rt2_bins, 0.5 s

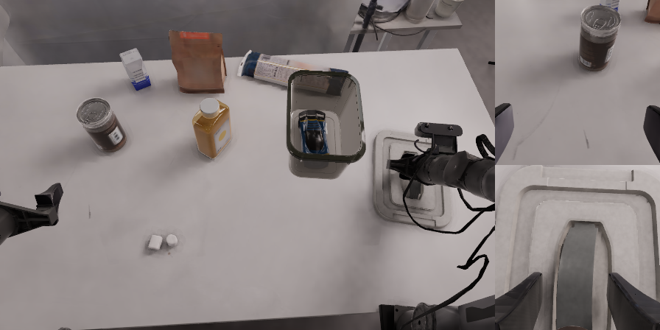R 332 -400 45, 49 -11 -87, -22 -97 0, 49. L 262 365 203, 82 -5 -57, -6 -100 0, 98. Camera -1 9 739, 47 -4 -88, -8 -100 0

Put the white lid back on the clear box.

0 127 128 128 128 127 129 158 128 128 128 128 128 128 2
